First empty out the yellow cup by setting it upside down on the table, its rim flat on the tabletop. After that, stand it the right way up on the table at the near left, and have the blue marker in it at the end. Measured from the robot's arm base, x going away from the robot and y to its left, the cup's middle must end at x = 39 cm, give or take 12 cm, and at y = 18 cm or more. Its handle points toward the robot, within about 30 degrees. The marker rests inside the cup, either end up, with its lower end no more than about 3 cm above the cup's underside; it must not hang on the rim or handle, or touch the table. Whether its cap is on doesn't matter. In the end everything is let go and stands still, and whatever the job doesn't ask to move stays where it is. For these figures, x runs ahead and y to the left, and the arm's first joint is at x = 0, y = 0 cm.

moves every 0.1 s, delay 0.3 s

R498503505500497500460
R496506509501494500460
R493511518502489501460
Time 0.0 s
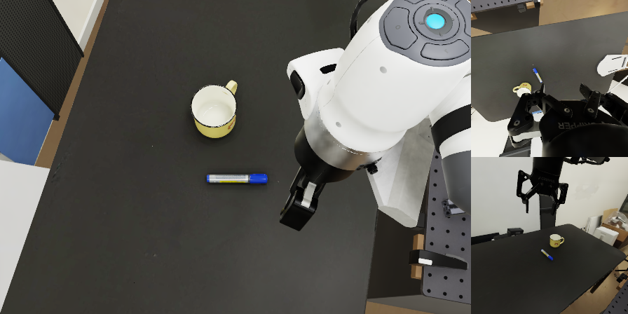C572 R519661290485598489462484409088e641562318

R489515525502486501465
R485520534503481502475
R482524540503478503485
R485519532503483503495
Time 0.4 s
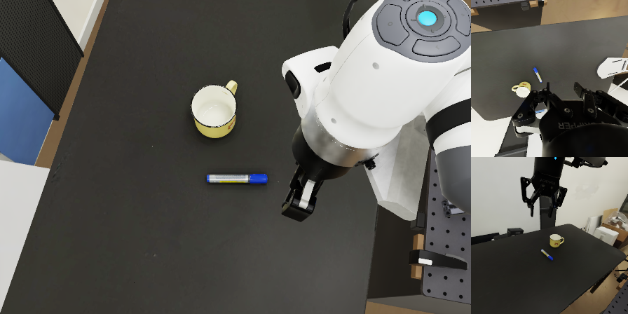C572 R518663293486598489470485406055e639562318

R485521533503482503500
R485521534504479503500
R487517530503482503500
R485519534503481503500
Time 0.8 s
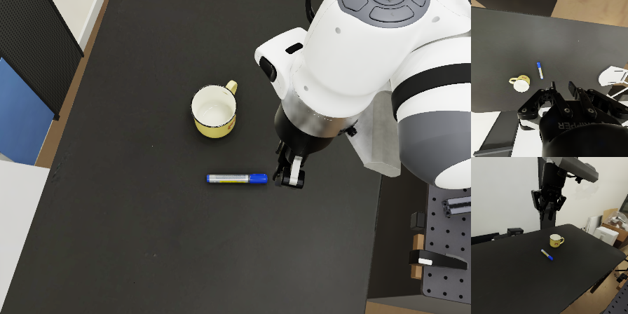C572 R514669302487598488488486402040e634562320

R483520537503479504500
R485516531502482504500
R483518533502482504500
R481519534501480504500
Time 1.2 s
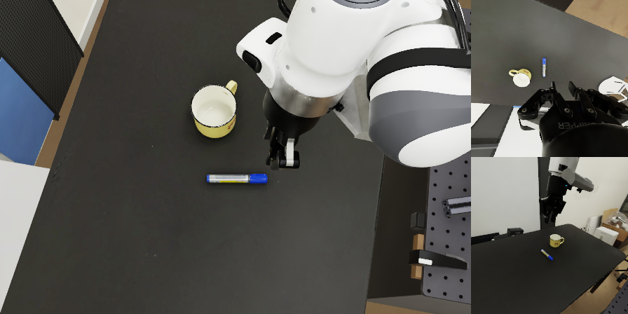C572 R511675311487598488508489401040e629563322

R483516527501483503500
R481518531501482504500
R480520533500479504500
R482517528500483504500
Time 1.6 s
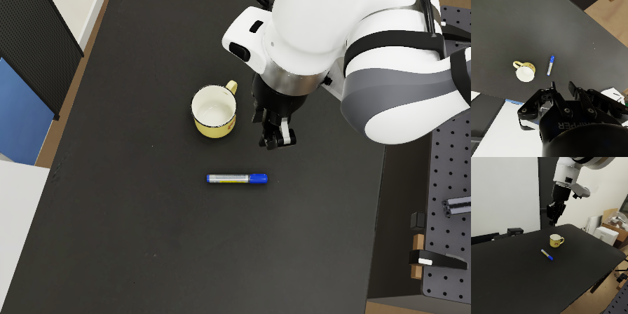C572 R507682321487598488528492404040e622564324

R481519532500482504500
R479521533500480505500
R482517528500483504500
R481520531500482504500
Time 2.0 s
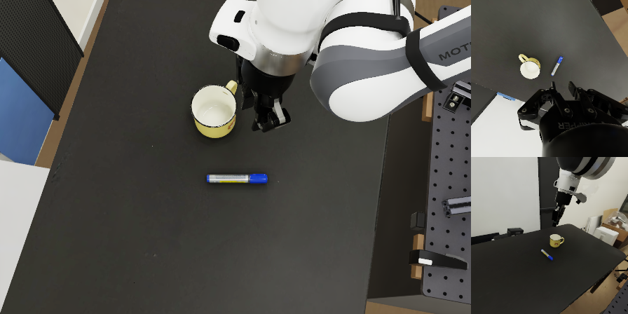C572 R504687328487598487544494410040e616565326

R479521534500479505500
R481518528499483505500
R480520532499482505500
R480521532499481505500
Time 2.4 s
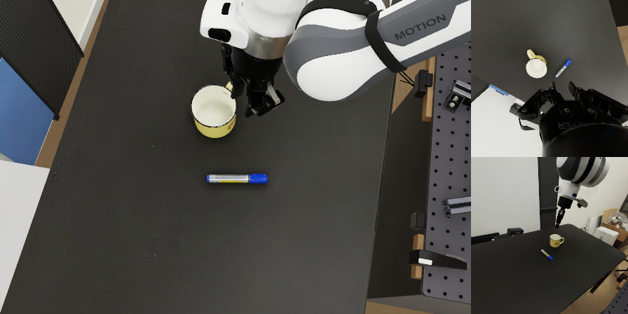C572 R500693338487598484563496422040e608568329

R482517526499484504500
R483517524499485504500
R485515520499486503500
R487511516498488503500
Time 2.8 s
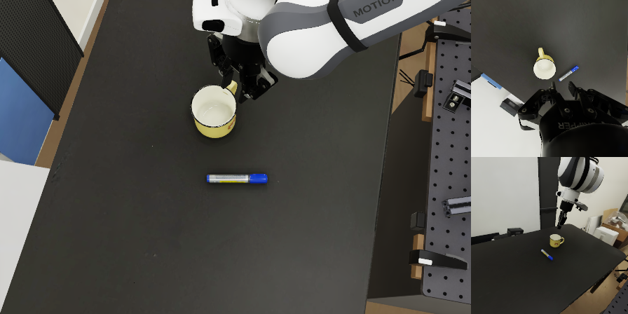C572 R496699346487597482574498433040e602571332

R489509514498491503500
R490507511497492502500
R492506509497493502500
R492505507497495501500
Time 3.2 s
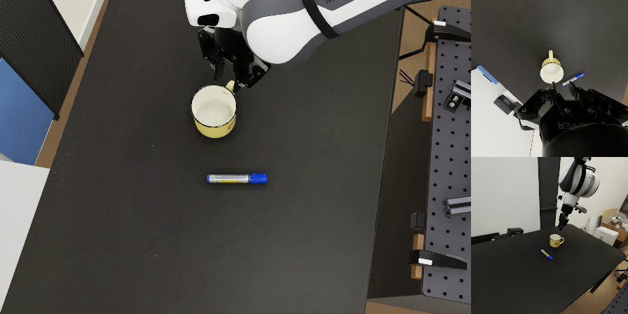C572 R494704352487597481581500442040e597575335

R493504506498497501500
R494504506
R494504506
R495503506
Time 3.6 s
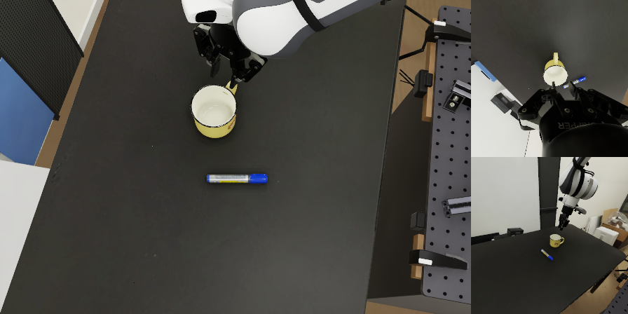C572 R492706355487597480584500446040e594577337

R495501505
R496500503
R497498502
R498498501
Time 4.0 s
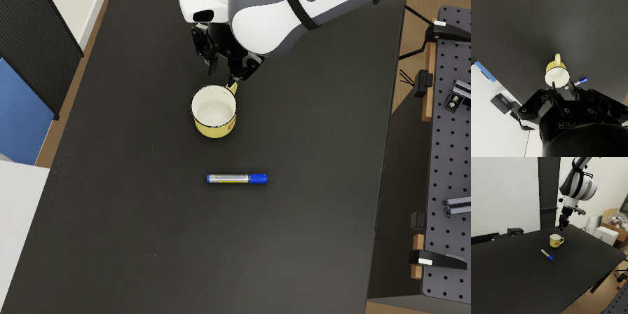C572 R491708356487597480584500446040e593578338

R498498501
R499498501
hold
hold
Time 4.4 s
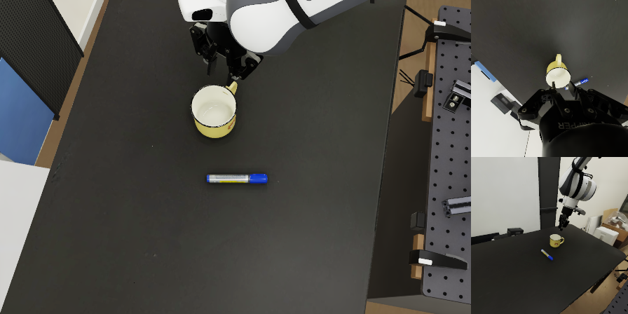C572 R491707356486597480584501446040e593578338

hold
hold
hold
hold
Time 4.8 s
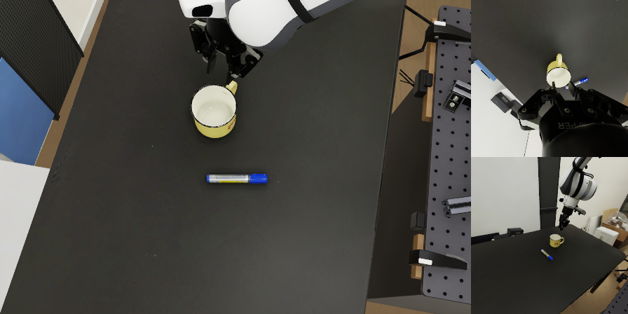C572 R490707356486597478585500447040e593578339

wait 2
R505503506498500501500
R509507512495500503500
R516515521492500505500
R523523528490500506500
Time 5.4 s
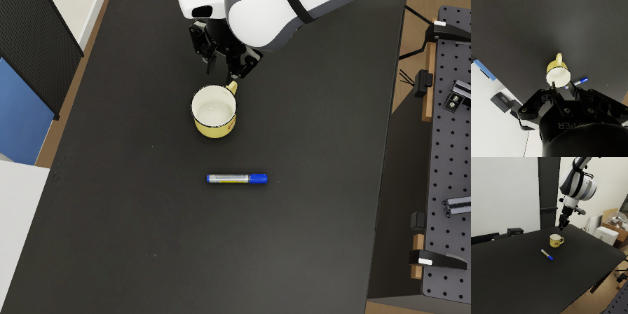C572 R490707357485596477585500447040e593579340

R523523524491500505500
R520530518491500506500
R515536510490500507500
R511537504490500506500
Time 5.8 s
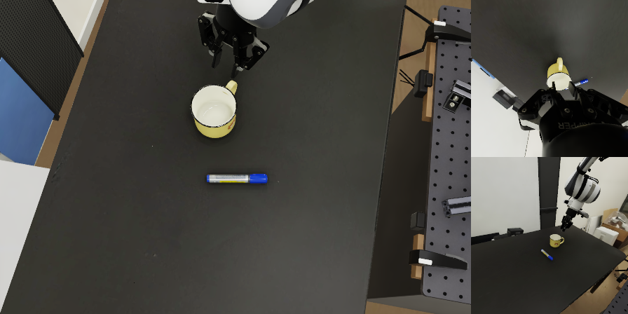C572 R495712364480593468584500446040e593580345

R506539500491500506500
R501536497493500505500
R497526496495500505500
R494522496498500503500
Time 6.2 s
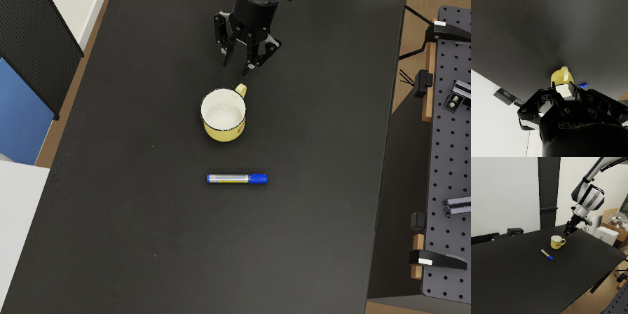C572 R499722366474587458584499446040e591585353

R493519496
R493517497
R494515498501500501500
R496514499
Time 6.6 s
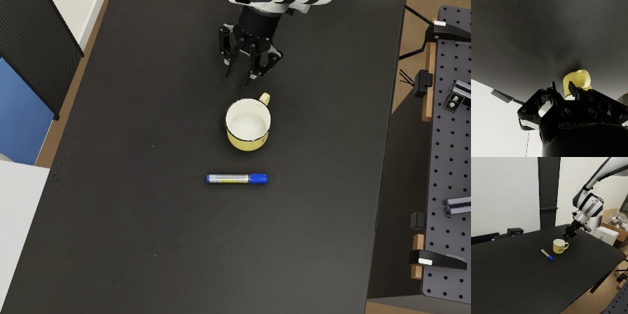C572 R498730364472583452585498447040e588590358

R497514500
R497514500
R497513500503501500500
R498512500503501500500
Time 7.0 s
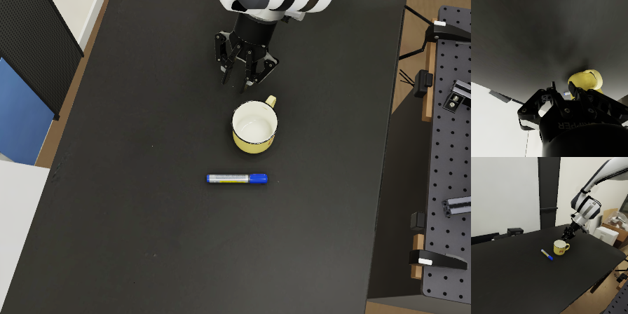C572 R497732362471582451585498447040e587592359

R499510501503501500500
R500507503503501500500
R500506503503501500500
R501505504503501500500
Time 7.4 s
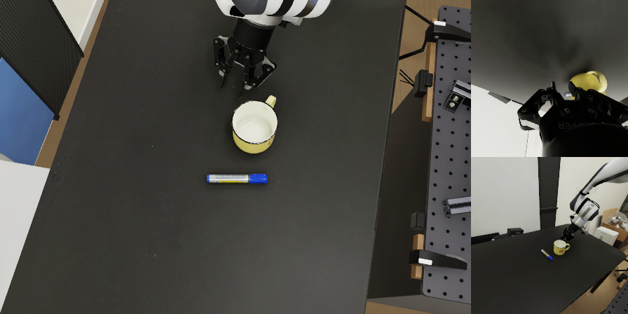C572 R496735361471582451585498447040e586594360

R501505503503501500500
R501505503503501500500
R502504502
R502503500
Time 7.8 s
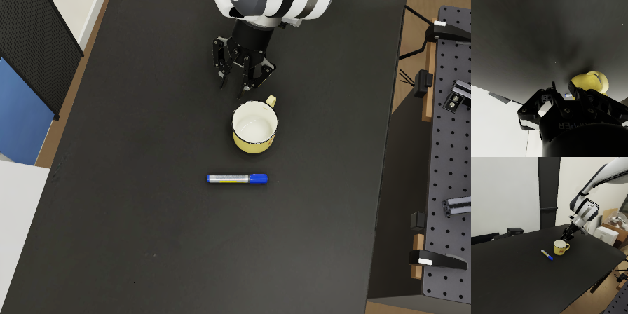C572 R495735361471582451585499447040e585594360

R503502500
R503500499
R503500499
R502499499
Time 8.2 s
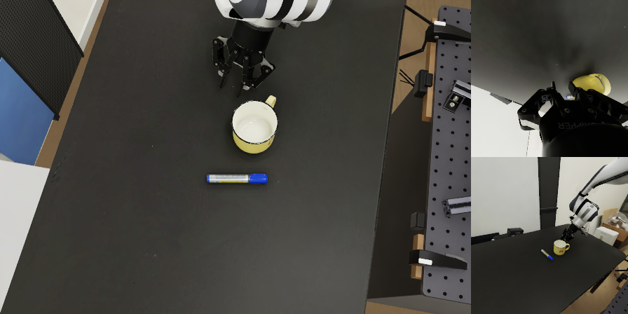C572 R495736362470583453584500446040e585594360

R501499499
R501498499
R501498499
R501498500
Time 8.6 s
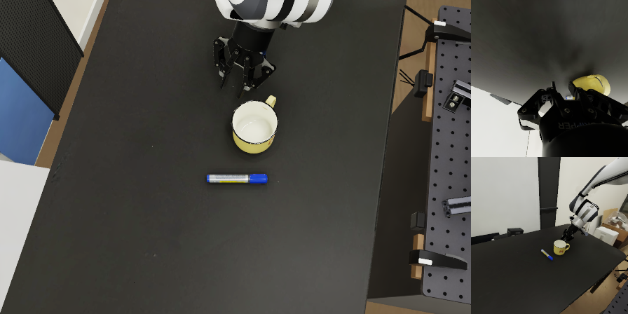C572 R496737362471583453584500446040e585594360

R501498500
R501498501
R504488503499500500500
R507478506499500501500
R519464508497499502500
R531452508495499502500
R543458502493499503500
R551467495493499503500
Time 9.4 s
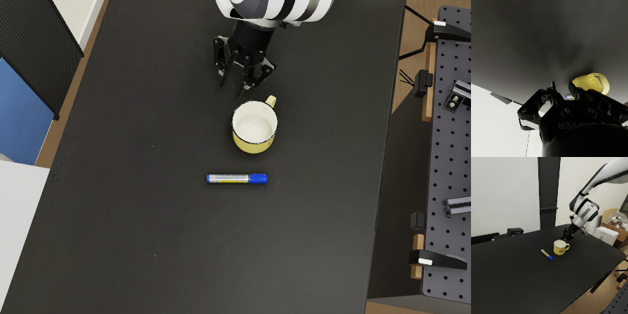C572 R496733363470583454584501446040e587591359

R551478488494498502500
R543497479494498502500
R533509475494498502500
R523514476495498502500
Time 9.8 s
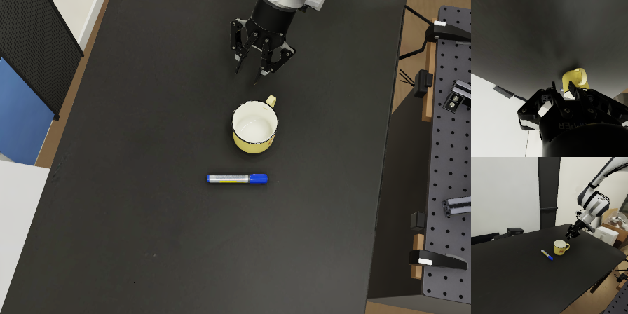C572 R508724364467580450584501446040e595584358

R513518481496498502500
R504517488
R498517492
R496517494
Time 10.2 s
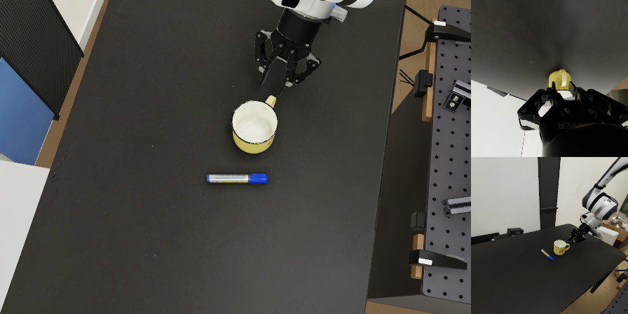C572 R517727357468578447585500448040e598581357

R495514497
R494512498
R493511499
R491511499
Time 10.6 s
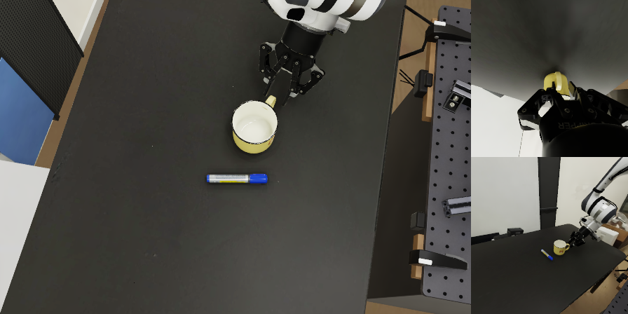C572 R518731354468578446586500448040e597583358

R490511498
R490511499
R489509500
R489506502
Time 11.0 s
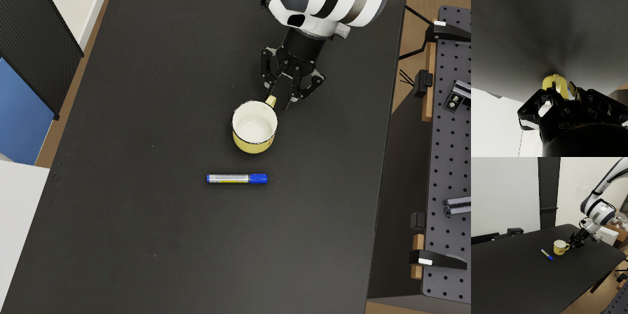C572 R519733353468578446586500448040e595584359

R489504502
R489503503
R489503503
R489503503
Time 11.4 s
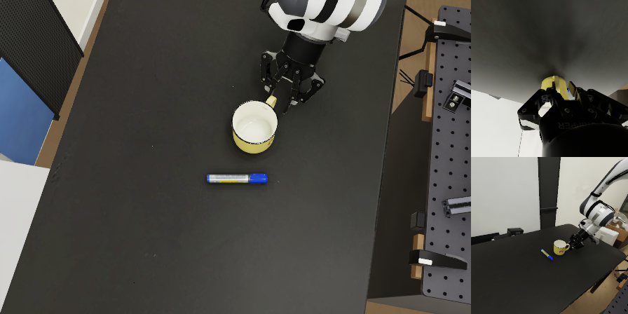C572 R519735352468578446586499448040e595585359

R490503503
R494503502
R497503501
hold
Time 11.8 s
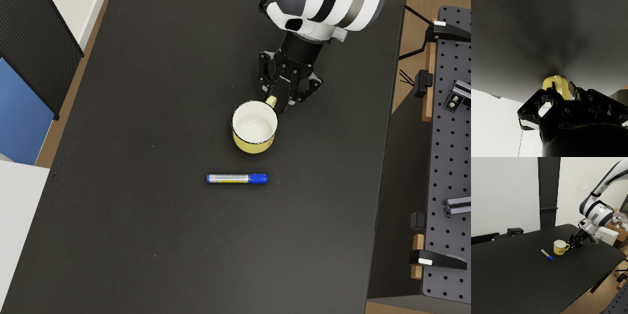C572 R517735353467577446585500448040e594586361

hold
R501498499
R501498499
R501498500
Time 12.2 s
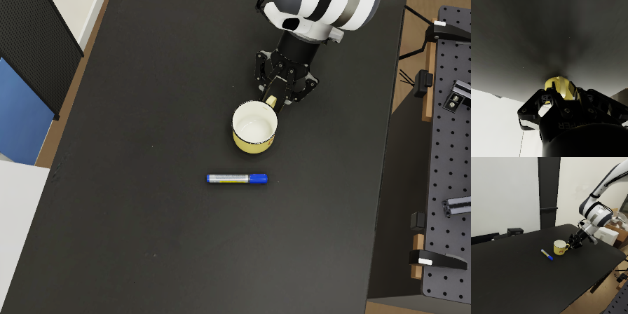C572 R516736353466577445585500448040e594587362

R501498500
R501498500
R501498500
R501498500
R501498500
R501498500501500499461
R502498500501500499461
R502498500500500499463
R502499499500500499474
R503500499500500499484
